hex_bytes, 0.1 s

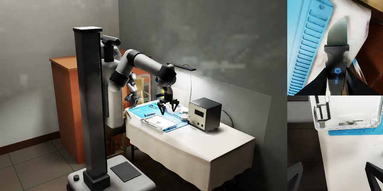R 161 687 1569, 1 100 0, 82 -1 58, 89. L -83 823 2011, -2 100 1, -85 -2 52, 26. Camera 832, 0 34 94, 100 0 0

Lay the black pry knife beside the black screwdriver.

8008008008008008000297FC8057F67F77F97F4C82
